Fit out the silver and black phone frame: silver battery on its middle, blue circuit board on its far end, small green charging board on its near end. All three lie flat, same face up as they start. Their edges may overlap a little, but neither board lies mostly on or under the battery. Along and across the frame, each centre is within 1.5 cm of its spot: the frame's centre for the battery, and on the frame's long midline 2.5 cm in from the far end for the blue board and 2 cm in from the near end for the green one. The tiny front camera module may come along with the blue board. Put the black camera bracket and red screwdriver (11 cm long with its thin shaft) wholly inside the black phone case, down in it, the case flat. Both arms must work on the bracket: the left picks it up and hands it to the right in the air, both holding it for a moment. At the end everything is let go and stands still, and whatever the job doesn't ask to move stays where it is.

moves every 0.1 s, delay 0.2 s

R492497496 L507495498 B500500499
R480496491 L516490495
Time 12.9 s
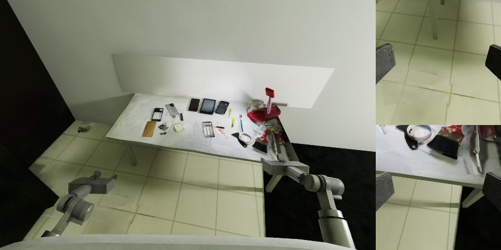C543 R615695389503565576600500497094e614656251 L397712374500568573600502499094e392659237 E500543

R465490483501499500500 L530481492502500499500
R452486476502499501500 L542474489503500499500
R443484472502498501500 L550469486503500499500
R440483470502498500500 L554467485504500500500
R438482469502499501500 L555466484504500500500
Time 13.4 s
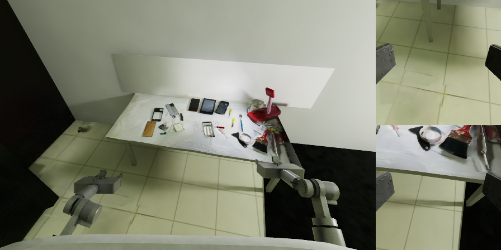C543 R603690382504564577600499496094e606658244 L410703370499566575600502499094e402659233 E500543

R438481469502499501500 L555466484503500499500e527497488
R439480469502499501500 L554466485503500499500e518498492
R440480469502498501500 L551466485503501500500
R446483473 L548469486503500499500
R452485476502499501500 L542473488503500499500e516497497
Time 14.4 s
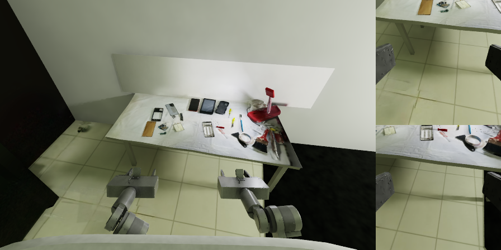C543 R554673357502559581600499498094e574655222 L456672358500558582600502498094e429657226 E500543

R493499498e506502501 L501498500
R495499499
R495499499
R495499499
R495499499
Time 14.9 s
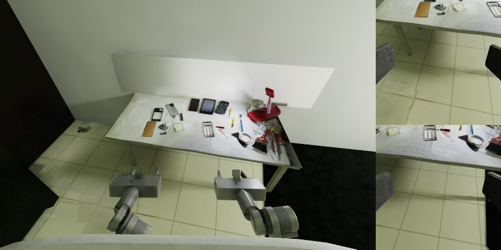C543 R551672355502559581600500498094e573655222 L458671357501557582600500499094e427657229 E500543

R497500499
hold
B504498501
B509495501
B513493502
B517492502
B518491503
B518491503
B518491502
B517491503
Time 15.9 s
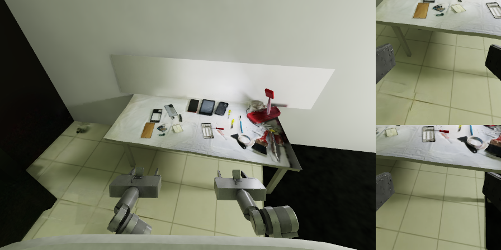C543 R548673358502559581600500498094e569656224 L455672360501557582600500499094e423659231 E500543

B517491503
B517491503
B518492503
B518492503
B518492503
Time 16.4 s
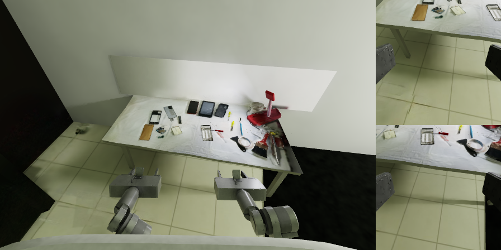C544 R548674358502559581600500498094e570657224 L455673360501557582600500499094e423660231 E500543

B518491503
B518491503
B518491503
B518491503
B517491503
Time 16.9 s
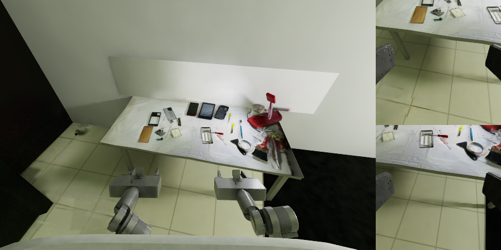C543 R548673357502559581600500498094e570656223 L456672359501557582600500498094e424659230 E500543

B517491503
B517491504
B518491503
B518491503
B518491503
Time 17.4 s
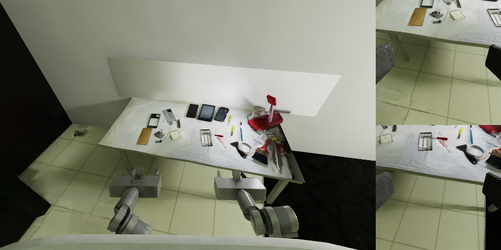C543 R549676359502559581600500498094e570658226 L456674362501557582600500498094e424661233 E500543

B518491503
B517491503
B517491503
B517491503
B518491503
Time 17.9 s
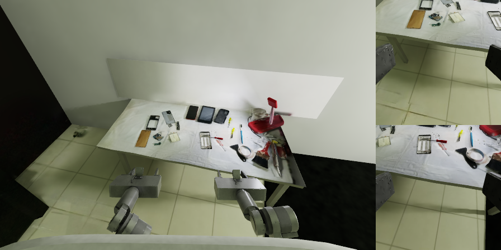C544 R544670358502559581600500497094e565653225 L451669361502557582600500498094e419656232 E500543

B518491504
B518491503
B518491503
B518492503
B517492503
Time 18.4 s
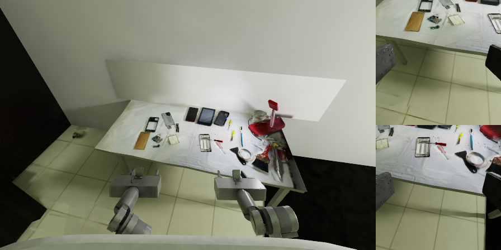C543 R546675356501559581600500499094e570657223 L454673357500557582600500500094e423660228 E500543

B517492503
B517491503
B518491503
B518491504
B518491504
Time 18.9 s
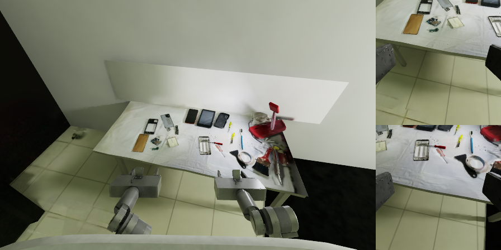C545 R548677356502559581600500498094e569660223 L455676359501557582600500498094e423663230 E500543

B518491503
B518491503
B517491503
B517491503
B517491503
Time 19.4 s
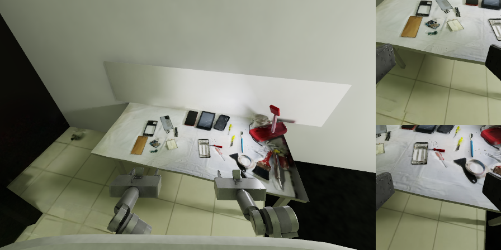C543 R550674356502559581600500497094e571657223 L457673359502557582600500498094e424659230 E500543

B518491503
B518491503
B518491503
B518491503
B517491503
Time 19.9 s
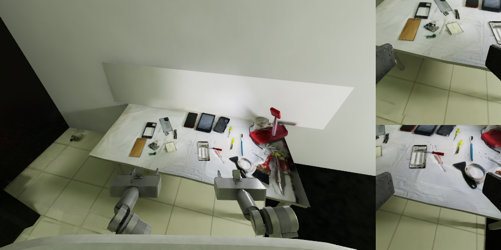C543 R548671355502559581600500497094e569653221 L456669358502557582600500498094e423656229 E500543

B517491503
B517491503
B518491503
B518491503
B518491504
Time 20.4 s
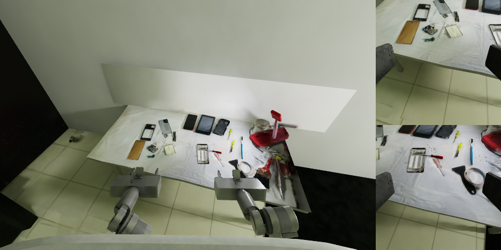C544 R550672357503559581600500497094e570654223 L457670360502557582600500498094e424657231 E500543

B518491503
B518491503
B517491503
B517491503
B517491503
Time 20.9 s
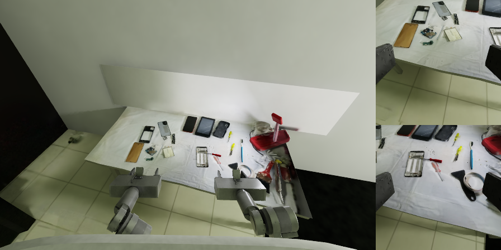C543 R547675356501559581600500499094e570658223 L455674358500557582600500499094e424661229 E500543

B518492503
B518491503
B518491503
B518491503
B518491503
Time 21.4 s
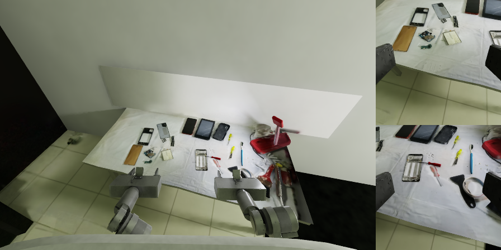C544 R546676354503559581600500497094e566658221 L454674358502557582600500497094e420661229 E500543

B517491504
B517491504
B517491503
B517491503
B518491503
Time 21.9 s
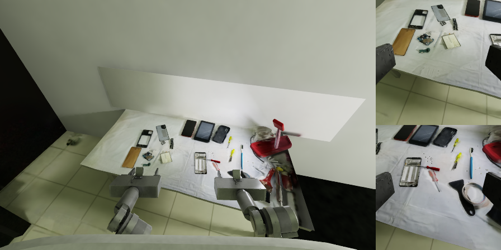C543 R548674358502559581600500498094e569657224 L455673360501557582600500498094e423660231 E500543

B518491503
B518491503
B518491503
B518491503
B517491503
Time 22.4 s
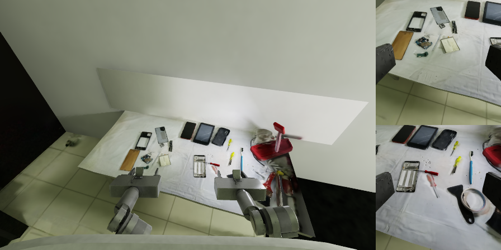C543 R549674357502559581600500498094e570656224 L456672360501557582600500498094e424659231 E500543

B517491503
B517491503
B518491503
B518491503
B518491503
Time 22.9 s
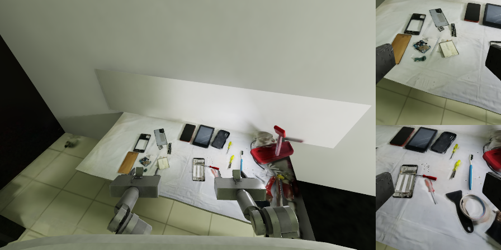C543 R547674356502559581600500498094e569657222 L455673358501557582600500498094e423660229 E500543

B518491503
B517491503
B517491503
B517492503
B518492503
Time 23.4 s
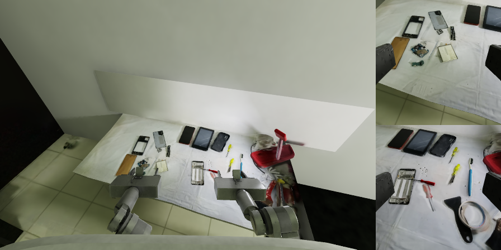C543 R549673357502559581600500498094e570655223 L456671359501557582600500498094e424658230 E500543

B518491503
B518491504
B518491504
B517491503
B517491503
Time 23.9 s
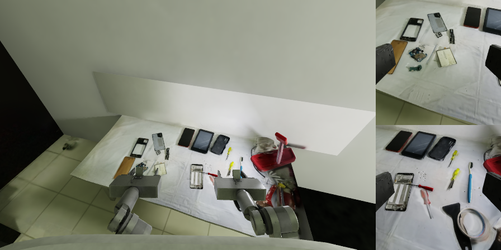C543 R549673358502559581600500498094e571656225 L456672360501557582600500499094e424659231 E500543

B517491503
B517491503
B518491503
B518491503
B518491503
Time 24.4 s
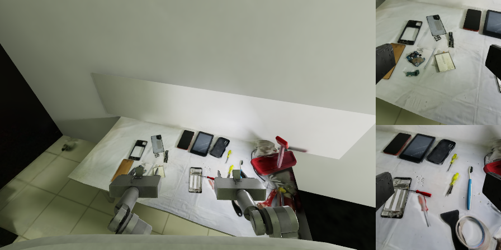C543 R550675357501559581600500499094e572657223 L457674358501557582600500499094e426660229 E500543

B518491503
B517491503
B517491503
B517491503
B518491503
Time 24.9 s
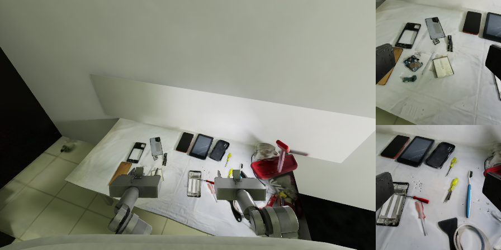C543 R547671354502559581600500498094e569653221 L455669356501557582600500499094e423656227 E500543

B518491503
B518491503
B518491503
B517491503
B517491504
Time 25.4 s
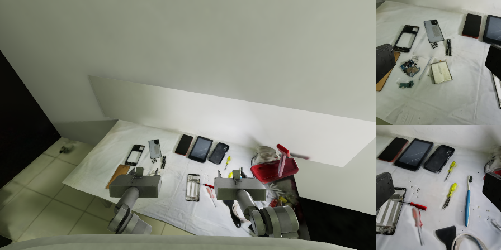C544 R547673357502559581600500498094e569655223 L455672359501557582600500498094e422658230 E500543

B517491504
B517491503
B518491503
B518491503
B518491503
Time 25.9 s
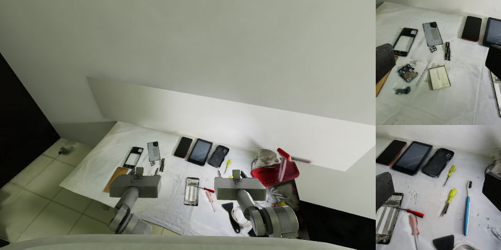C543 R550673357501559581600500499094e573655223 L458671358500557582600500499094e427658229 E500543

B518491503
B517491503
B517491503
B517491503
B517491503
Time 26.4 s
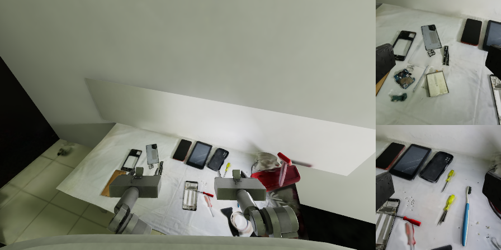C544 R547674358502559581600500498094e570657224 L455673360501557582600500499094e423660231 E500543

B518491503
B518491503
B518491504
B518491504
B517491503
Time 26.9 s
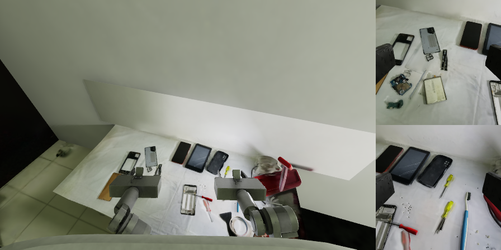C544 R549674358501559581600500499094e572657224 L457673359501557582600500499094e425660230 E500543

B517491503
B517491503
B517491503
B518491503
B518491503
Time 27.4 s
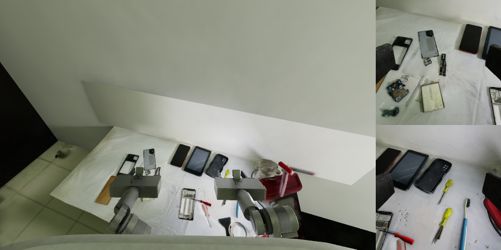C543 R549672357502559581600500498094e571655224 L457671360501557582600500498094e425658231 E500543

B518491503
B518491503
B517491503
B517491503
B517491503
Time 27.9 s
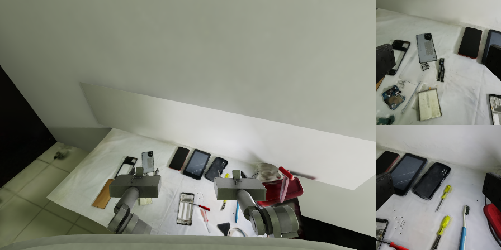C542 R546672360503559581600500497094e567654226 L454670363502557582600500497094e421657234 E500543

B517491504
B518491503
B518491503
B518491503
B518491503
